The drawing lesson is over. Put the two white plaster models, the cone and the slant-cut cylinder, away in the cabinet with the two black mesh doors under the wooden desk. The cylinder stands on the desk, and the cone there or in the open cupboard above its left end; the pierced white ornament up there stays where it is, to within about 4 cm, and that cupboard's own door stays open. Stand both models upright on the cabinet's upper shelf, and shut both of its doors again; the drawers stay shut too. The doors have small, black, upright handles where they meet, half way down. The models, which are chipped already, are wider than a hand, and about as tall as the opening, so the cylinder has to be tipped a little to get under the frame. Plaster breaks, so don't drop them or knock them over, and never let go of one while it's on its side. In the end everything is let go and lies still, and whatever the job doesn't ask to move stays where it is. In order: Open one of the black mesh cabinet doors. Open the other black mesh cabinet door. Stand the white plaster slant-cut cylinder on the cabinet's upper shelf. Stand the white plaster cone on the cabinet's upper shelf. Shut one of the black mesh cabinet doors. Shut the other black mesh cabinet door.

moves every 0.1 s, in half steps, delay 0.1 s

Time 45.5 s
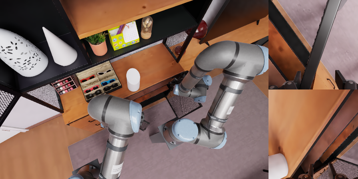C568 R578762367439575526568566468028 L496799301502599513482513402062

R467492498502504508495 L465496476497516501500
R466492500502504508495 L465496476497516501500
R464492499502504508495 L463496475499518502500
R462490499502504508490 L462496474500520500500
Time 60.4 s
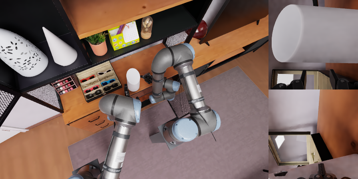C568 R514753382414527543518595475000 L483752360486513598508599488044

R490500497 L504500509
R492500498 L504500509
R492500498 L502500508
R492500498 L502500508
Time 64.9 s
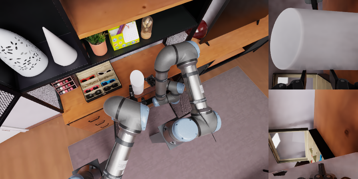C568 R521747372415533542521593468000 L494746354486520597510598482044

R531490460492498498500 L542488469491502495500
R531490460492498498500 L542488469491502495500
R531490460492498498500 L543488467493502496500
R531490460492498498500 L541488468493502496500
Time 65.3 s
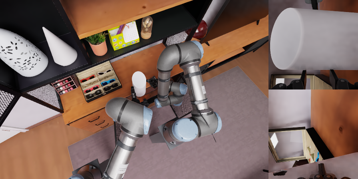C568 R525746368416536541522591465000 L498746350486523596512597478044

R532498463492498498500 L541496470493504496500
R531506465492498498500 L540502472493504496500
R532512467490498497500 L542510473493504496500
R532516467490500497500 L541514475491502495500
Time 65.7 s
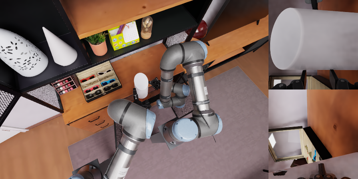C568 R529746364416538539523590462000 L502745346487527596513596475044

R532520467490500497500 L541516475491502495500
R532522467490500497500 L541518475491502495500
R532522467491500500500 L540518474491502495500
R528520470491498500500 L538516477493502496500
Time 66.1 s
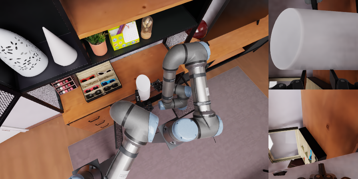C568 R533749361417541538524588459000 L506748343488530595515595472044

R525526475493500501500 L535522483494504499500
R522530480493500501500 L531526490494504499500
R519536486 L529532493496504500500
R517540489 L527536497
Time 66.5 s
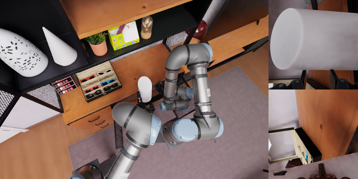C568 R537752358418542538524586456000 L510750341489533594515594469044

R516542491496500500500 L526540498496502498500
R518542492 L526540498496502498500
R518542492493500501500 L526540498496504498500
R518540492 L526538498
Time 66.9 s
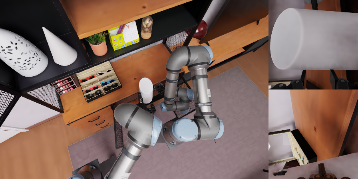C568 R539757358418543537524586455000 L512755340489535593515593467044

R516542493 L525538500496504498500
R516542495 L524540502
R515544497496500503500 L523542504496504500500
R514544499 L522542505
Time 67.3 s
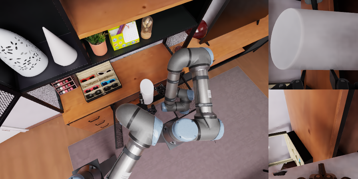C568 R542762357418544537524585453000 L514760340490536593515593465044

R514544499496502503500 L522542505
R514544499 L522542505
R514544499 L522542505497504501500
R513542498 L522540505
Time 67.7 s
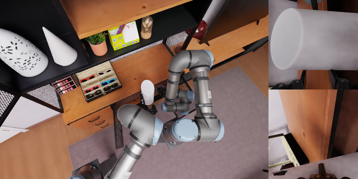C568 R544768357418544537523584452000 L516765340491538592514592464044

R513542498497500501500 L522540505
R514542499 L522540505
R515542497496500503500 L525540505
R515542497 L525540505500504500500
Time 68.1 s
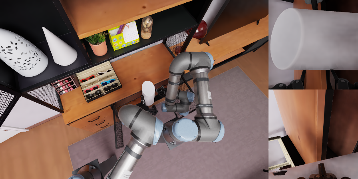C568 R546773358419544537523584451000 L518770341491538592513592463044

R515544497 L525542505
R515544497498502504500 L525542505499504502500
R515544497 L525542505
R515542497 L523540504
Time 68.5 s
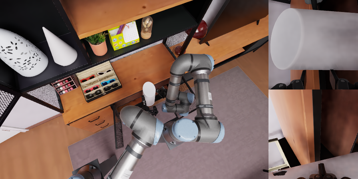C568 R548779358419544537522584450000 L520776341492539592513592463044

R515542497 L524540502
R514542496498500504500 L524540502
R515542494 L524542502500504500500
R515544494498502504500 L522542501
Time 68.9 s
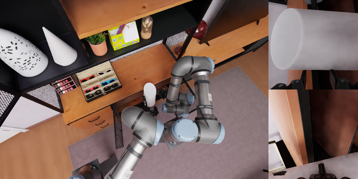C568 R550784358419544538521584449000 L522781342492539592512592462044

R515544494 L522542501
R515544494 L522542501499504502500
R515544494501502503500 L524542502
R513540493 L522538501
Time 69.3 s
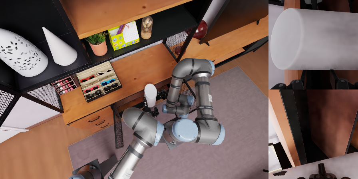C568 R552789357419543539520583449000 L524786342493539592511592462044

R513540493 L521538500500504500500
R511540492501502503500 L521540500
R511542492 L519542499500506500500
R511544492498502504500 L519544499500506500500
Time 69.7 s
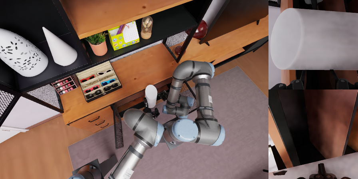C568 R554794357419543540519584449000 L526791341493539592510592461044

R511544492 L519544499500506500500
R511544492499502502500 L519544499500506500500
R511544492499504502500 L519544499
R509540491 L519540499
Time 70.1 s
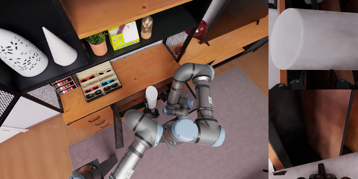C568 R556800357419543541518584448000 L527796341495539592509592461044

R508538493 L518538501
R507536495 L517536502
R506534497 L515534501
R504532497 L514530503500504500500
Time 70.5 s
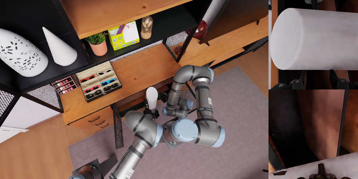C568 R557805356420543542517584448000 L528801341495540592509592461044

R504528497 L512528502
R501524498 L512524502
R501522498 L512522502
R501520498 L512520502
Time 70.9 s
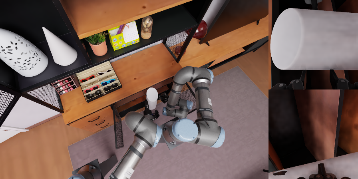C568 R558809356420543542517584448000 L529805341496540592508592461044

R501518498 L511518501
R501516498 L511516501
R501514498500500504500 L511514501
R499512497 L511512501
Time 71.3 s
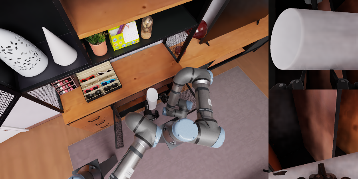C568 R558811356420543542517584448000 L530807342496540592508592461044

R499510497 L511510501
R499510497 L511510501
R499508497 L509508500
R499506497 L509508500
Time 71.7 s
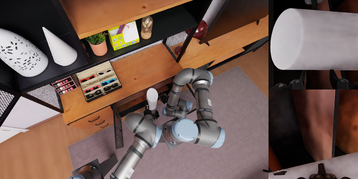C568 R559813356420542542516584448000 L530809342496540592508592461044

R499506497 L509506500
R499506497 L508506502
R499506497 L508506502
R499506497 L508506502
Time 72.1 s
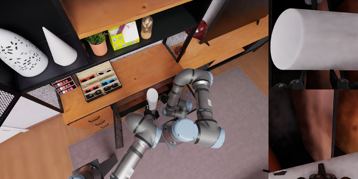C568 R559814357420542542516584448000 L530810342496540592508592461044

R499506497 L508506502
R499506497 L508508502
R499506497 L509506500
R499506497 L509506500
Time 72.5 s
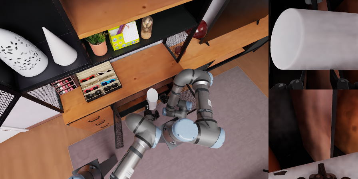C568 R559815357420542542516584448000 L531811342496540592508592461044

R497506496 L509506500
R497504496 L508504502
R497502496 L506502501
R497500496 L506500501
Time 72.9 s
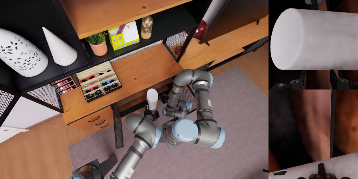C568 R559816357420542542516584448000 L531812342496540592508592461044

R497498496 L506498501
R497498496 L506498501
R497498496 L506498501
R497498496 L506498501
R497498496 L506498501
R493500508 L505500512
R489500519500498500500 L501502523
R485502531 L498504533500500500500
R486502529 L498504533
R483498534500496500500 L499500536503498499500
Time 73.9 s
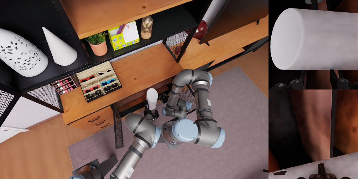C568 R559816358420542542516584448000 L530812344496540592508592461044

R482496536 L498500538
R481496540502494501500 L496498541
R484494533 L497496535
R483492534 L497494535501500498500
